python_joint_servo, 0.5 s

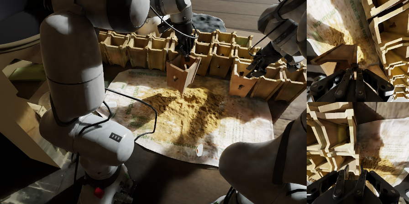R joints -24 11 19 -125 25 137 65, 571 -216 178, 9 33 -94, -99 -1 -10, 44. L joints -4 15 -7 -112 -19 118 -72, 549 60 213, -16 -28 -95, 94 -34 -6, 11. Camera -206 -27 845, 58 20 -79, 30 -95 -2
right.servo_j([-0.417, 0.196, 0.339, -2.186, 0.430, 2.392, 1.130])
right.gripper.move(0.044)
left.servo_j([-0.062, 0.255, -0.116, -1.956, -0.327, 2.064, -1.250])
left.gripper.move(0.011)

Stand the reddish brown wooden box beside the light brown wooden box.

right.servo_j([-0.314, -0.145, 0.414, -2.372, 0.541, 2.302, 1.371])
left.servo_j([-0.080, 0.218, -0.124, -1.991, -0.383, 2.107, -1.377])
left.gripper.move(0.000)
